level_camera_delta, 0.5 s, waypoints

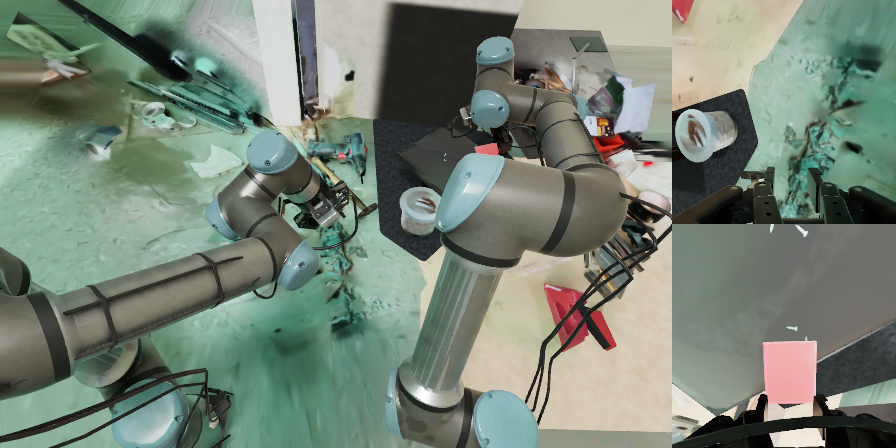R 468 778 807, 38 93 2, -8 1 100, 46. L 13 756 543, 36 91 22, -78 42 -46, 34. Camera 966, 2 82 57, 100 -2 0

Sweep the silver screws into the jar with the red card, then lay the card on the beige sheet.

R525507510499506500460 L500500500500500500501
